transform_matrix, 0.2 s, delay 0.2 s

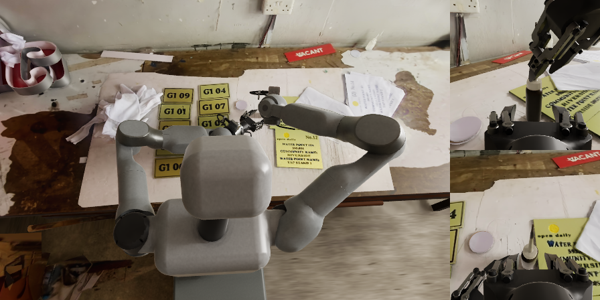R 580 -263 106, 60 -11 -79, -13 -99 5, 45. L 579 -240 50, 66 -70 -29, -73 -69 -1, 63. Camera -139 -24 1092, 46 -3 -89, -5 -100 1
right matrix: 0.792 -0.126 0.598 0.580 -0.071 -0.991 -0.114 -0.263 0.607 0.048 -0.794 0.106; gripper: 0.045
left matrix: 0.195 -0.727 0.658 0.579 -0.215 -0.686 -0.695 -0.240 0.957 -0.006 -0.290 0.050; gripper: 0.063

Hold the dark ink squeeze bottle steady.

right matrix: 0.791 -0.124 0.599 0.586 -0.071 -0.991 -0.112 -0.262 0.608 0.046 -0.793 0.099
left matrix: 0.196 -0.728 0.657 0.587 -0.217 -0.686 -0.695 -0.249 0.956 -0.007 -0.292 0.045; gripper: 0.062
